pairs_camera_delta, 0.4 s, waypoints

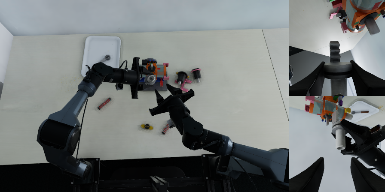R 67 -21 729, -39 -61 69, -90 42 -13, 41. L 23 -67 833, 82 5 58, 4 -100 4, 46. Camera 993, 1 -34 -94

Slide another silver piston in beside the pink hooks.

R: position x=-16 y=-15 z=+16 rotation rx=+1.6 ry=+1.3 rz=-2.1 grip=+1 | L: position x=+1 y=-3 z=-4 rotation rx=+0.2 ry=+0.5 rz=-0.3 grip=-46
